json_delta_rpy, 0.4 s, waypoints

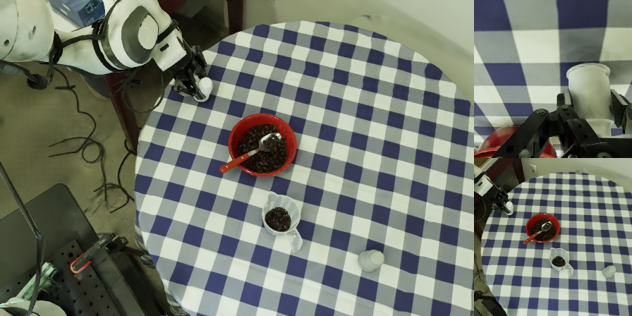R 593 284 44, 24 -39 -89, 82 57 -2, 41. Camera 346 -188 928, 21 29 -93, 80 -60 0

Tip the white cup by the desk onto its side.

{"arm": {"position": {"x": 3.3, "y": 12.5, "z": 12.6}, "rotation": {"roll": 19.8, "pitch": 12.8, "yaw": 3.0}, "grip": 0.01}}
